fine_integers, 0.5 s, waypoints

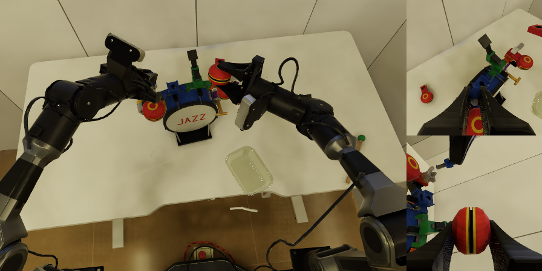R 398 -84 323, 60 79 -6, 31 -16 94, 39. L 409 78 318, 63 -46 -62, -59 -81 0, 12. Camera -7 -15 868, 43 -3 -90, -7 -100 -1
39758,-8377,32343,10296,18894,19977,3928,40937,7825,31763,24780,-8131,11997,1171

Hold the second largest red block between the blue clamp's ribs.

39094,-6353,31853,8435,19376,20162,0,40931,7827,31739,24783,-8152,12003,0
